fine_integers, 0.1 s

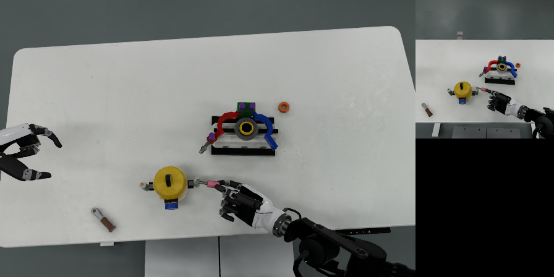R 311 9 123, 55 74 38, 43 14 -89, 14, tips -41 130 186, -46 167 205, -49 122 152, -69 128 142, -89 134 133. L 348 347 220, -23 -83 -51, 97 -14 -20, 60, tips 37 83 198, 40 175 210, 44 111 155, 66 115 148, 87 119 142. Camera 158 27 959, 30 0 -95, 0 -100 0
31122,877,12270,-11916,2245,-7918,1414,-4122,13045,18560,-4562,16707,20459,-4927,12179,15152,-6894,12802,14168,-8874,13445,13282,34846,34681,21959,16959,16377,-11585,6050,3694,8339,19811,3988,17470,20997,4379,11143,15494,6550,11528,14840,8695,11856,14223

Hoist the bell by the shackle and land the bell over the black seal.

31821,1539,12976,-12105,1058,-8223,0,-4121,13051,18559,-4570,16640,20451,-4921,12179,15141,-6890,12801,14161,-8871,13443,13274,34851,34687,21972,16950,16394,-11600,6332,3697,8376,19814,3991,17437,21003,4379,11143,15494,6548,11528,14836,8695,11856,14223
